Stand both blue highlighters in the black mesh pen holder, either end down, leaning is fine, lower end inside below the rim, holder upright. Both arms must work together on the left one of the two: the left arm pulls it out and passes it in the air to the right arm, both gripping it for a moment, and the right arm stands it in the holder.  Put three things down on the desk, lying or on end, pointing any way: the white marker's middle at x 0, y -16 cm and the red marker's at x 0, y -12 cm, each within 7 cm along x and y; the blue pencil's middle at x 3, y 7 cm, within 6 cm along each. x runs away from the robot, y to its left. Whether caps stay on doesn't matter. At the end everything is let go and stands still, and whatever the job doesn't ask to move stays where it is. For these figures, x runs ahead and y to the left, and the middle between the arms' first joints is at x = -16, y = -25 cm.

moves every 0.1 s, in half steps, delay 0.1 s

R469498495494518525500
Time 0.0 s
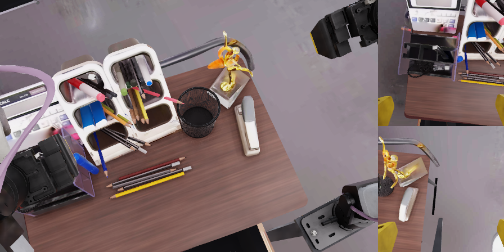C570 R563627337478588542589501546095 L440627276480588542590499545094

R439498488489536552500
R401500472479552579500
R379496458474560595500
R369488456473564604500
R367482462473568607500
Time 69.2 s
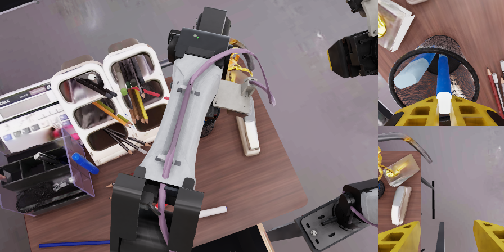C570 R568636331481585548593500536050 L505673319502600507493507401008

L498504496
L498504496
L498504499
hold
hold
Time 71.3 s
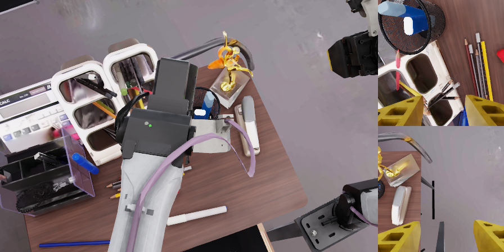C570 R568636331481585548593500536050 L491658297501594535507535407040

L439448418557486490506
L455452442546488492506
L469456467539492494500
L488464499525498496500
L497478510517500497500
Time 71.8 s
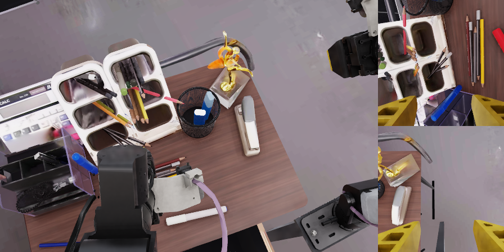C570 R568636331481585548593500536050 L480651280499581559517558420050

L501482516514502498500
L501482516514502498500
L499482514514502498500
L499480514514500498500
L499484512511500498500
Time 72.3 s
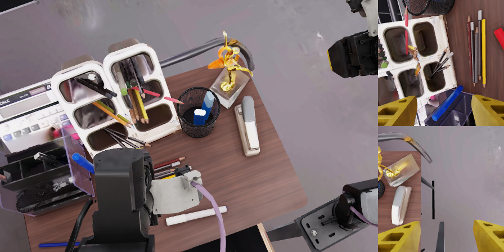C570 R568636331481585548593500536050 L480651281500580560517559421050

L500488507508500499500
L499492504
L500494500
hold
hold
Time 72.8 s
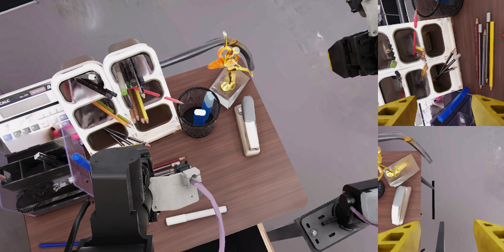C570 R568636331481585548593500536050 L480649282500577564518563424050

hold
hold
hold
hold
hold
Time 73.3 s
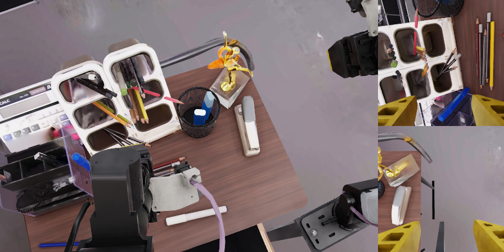C570 R568636331481585548593500536050 L480649282500577564518563424050

hold
hold
hold
hold
hold
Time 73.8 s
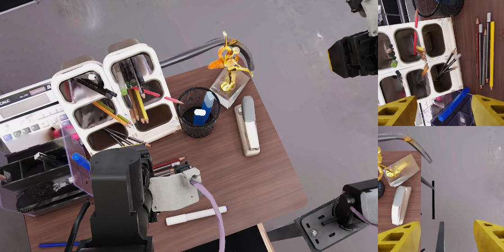C570 R568636331481585548593500536050 L480649282500577564518563424050

hold
hold
hold
hold
hold
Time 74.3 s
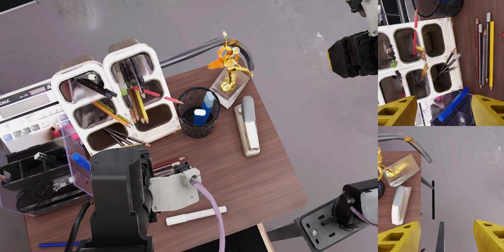C570 R568636331481585548593500536050 L480649282500577564518563424050

done
